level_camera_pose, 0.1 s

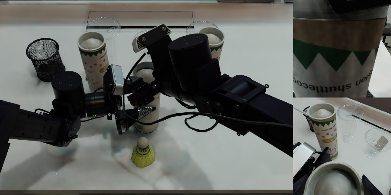R -5 490 428, -53 51 68, 80 1 61, 65. L -2 586 429, 98 5 20, 20 0 -98, 65. Camera 702, -1 81 59, 100 1 0
R499622357447551568580501561065 L499646357598505520520500402065

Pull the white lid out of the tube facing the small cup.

R499622357448551568580501560060 L499646357598505520520500402024
